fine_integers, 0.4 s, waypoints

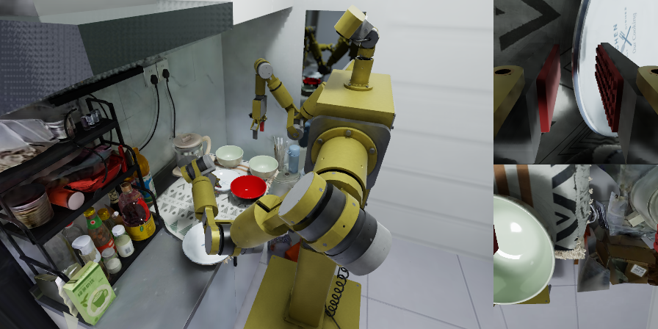R 416 -425 171, 0 1 -100, -2 -100 -1, 83. L 495 -97 32, 6 -67 -74, 8 -73 68, 22. Camera 9 740 830, 31 -76 -56, -93 -38 0
41625,-42483,17119,-31303,358,-59,8300,49480,-9722,3219,23964,1213,425,2208

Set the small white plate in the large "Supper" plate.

41642,-42486,17140,-31305,374,-76,8300,49522,-9666,3019,23997,1226,397,0
